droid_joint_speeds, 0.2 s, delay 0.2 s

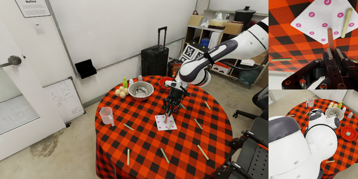R joints -52 57 42 -111 -1 141 -113, 565 18 83, -7 59 -80, -100 -8 3, 10. Camera 304 512 709, 59 -52 -62, -69 -73 -4

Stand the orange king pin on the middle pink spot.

[0.01, 0.00, -0.01, 0.02, 0.01, -0.02, -0.01, 1.00]
